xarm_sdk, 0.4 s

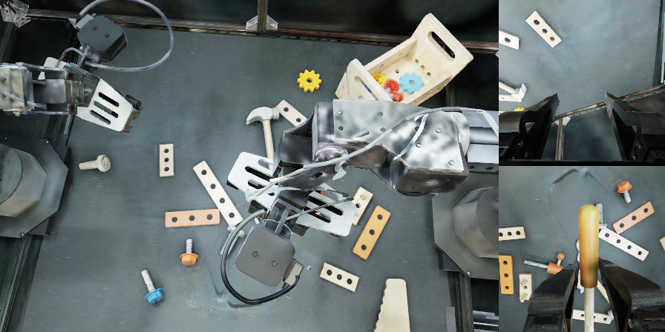R -52 -46 220, -24 16 -96, 37 93 7, 18. L 138 228 166, 42 -15 -90, 43 90 5, 60. Camera -122 -21 711, 29 3 -96, 9 -100 0
right.set_servo_cartesian([-51.8, -46.2, 220.4, 176.1, -16.5, 159.6])
right.set_gripper_position(258)
left.set_servo_cartesian([138.0, 227.6, 166.4, 176.6, 26.3, 152.9])
left.set_gripper_position(850)

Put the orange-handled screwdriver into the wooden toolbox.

right.set_servo_cartesian([-6.9, -78.8, 210.4, 177.6, -17.2, 155.0])
right.set_gripper_position(69)
left.set_servo_cartesian([138.0, 227.8, 166.2, 176.6, 26.2, 152.9])
